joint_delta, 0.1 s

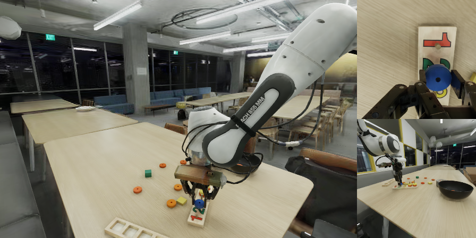R joints 12 12 4 -132 -4 145 83, 508 140 42, 0 -1 -100, 90 44 0, 36. Camera 180 566 482, 69 -68 -24, -70 -71 -1

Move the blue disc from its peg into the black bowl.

R498461504506517444487464
